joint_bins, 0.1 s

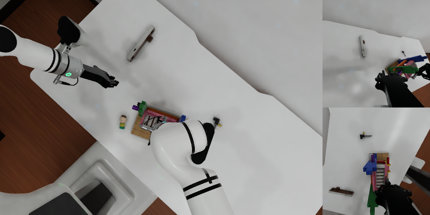R joints 81 100 31 61 94 -65 -52, 312 11 161, -8 18 -98, -92 -39 0, 8. L joints -54 -52 5 -100 9 1 38, 340 220 166, 33 -37 -87, -8 -93 36, 20. Camera 319 -14 843, 9 9 -99, 68 -73 0

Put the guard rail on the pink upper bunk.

128 128 128 128 128 128 128 0 128 128 128 128 128 128 128 84
